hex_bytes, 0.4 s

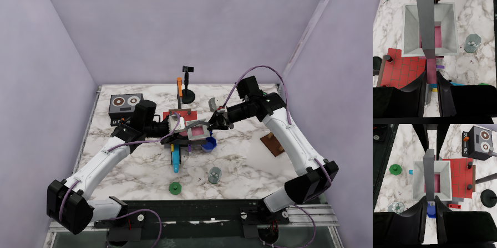R 98 649 430, -87 49 -4, -17 -23 96, 12. L -11 706 426, 87 43 24, 15 22 -96, 16. Camera 954, 1 83 56, 100 -2 0

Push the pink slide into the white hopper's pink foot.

7CF8287F07D77C1802FFF7AA80A7E280C7947C09BA
